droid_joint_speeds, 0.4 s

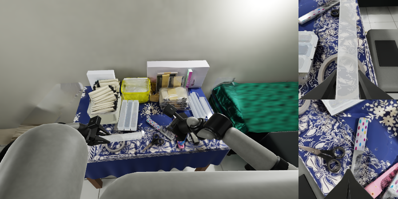R joints 5 42 -32 -134 3 53 -24, 428 -30 88, 37 53 -76, 84 -54 3, 0. L joints 13 56 1 -96 15 -21 -80, 396 241 65, 0 -83 -56, -100 0 -1, 29. Torso joints 440. Base. Camera 64 61 650, 70 -1 -72, -1 -100 0

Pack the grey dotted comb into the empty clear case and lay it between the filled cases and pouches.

[0.23, -0.05, 0.15, 0.08, 0.02, -0.17, 0.16, 0.68, 0.00, 0.00, 0.00, 0.00, 0.00, 0.00, 0.00, 1.00, 0.000, 0.000, 0.000, 0.000]
